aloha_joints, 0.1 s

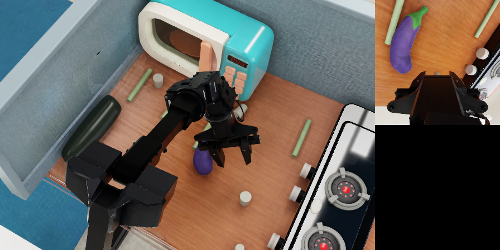R joints 5 25 4 -26 70 -10, 353 -31 72, -9 -41 -91, 46 -83 33, 38. Camera -11 -160 857, 42 25 -87, 51 -86 0
[0.095, 0.436, 0.071, -0.462, 1.230, -0.168, 0.67]

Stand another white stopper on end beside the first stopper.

[0.079, 0.439, 0.036, -0.392, 1.158, -0.101, 0.68]
